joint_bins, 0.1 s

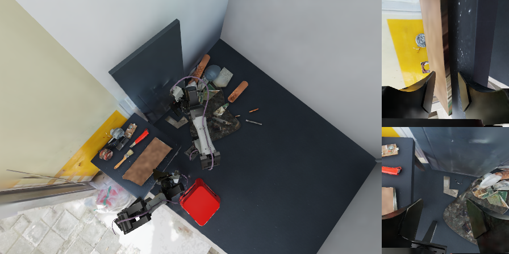R joints -30 56 59 -48 -32 -26, 255 -369 591, 79 16 -59, 19 -98 -2, 84. L joints -107 112 43 -7 -70 7, 77 17 382, 87 -36 -33, -36 0 -93, 43. Camera -83 -146 1524, 19 -19 -96, -70 -71 0

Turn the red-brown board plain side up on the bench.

128 128 128 128 128 128 247 122 111 120 133 129 141 176
